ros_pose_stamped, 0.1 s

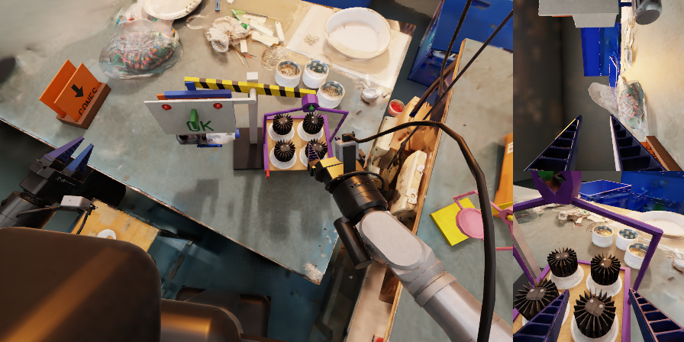R 464 -308 170, 89 33 -32, 36 -93 4, 71. L 367 273 219, 91 -42 -1, -1 0 -100, 36. Camera 146 -165 762, 35 4 -94, 11 -99 0
right_pose: {position: {x: 0.4645, y: -0.3079, z: 0.1697}, orientation: {x: -0.797, y: -0.160, z: -0.575, w: 0.090}}
right_gripper: {position: 0.0714}
left_pose: {position: {x: 0.3666, y: 0.2731, z: 0.2186}, orientation: {x: -0.382, y: 0.598, z: -0.593, w: 0.380}}
left_gripper: {position: 0.0358}

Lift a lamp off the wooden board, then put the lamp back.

right_pose: {position: {x: 0.4524, y: -0.3124, z: 0.1753}, orientation: {x: -0.797, y: -0.159, z: -0.575, w: 0.090}}
right_gripper: {position: 0.0720}
left_pose: {position: {x: 0.3667, y: 0.2731, z: 0.2185}, orientation: {x: -0.382, y: 0.598, z: -0.593, w: 0.380}}
left_gripper: {position: 0.0361}
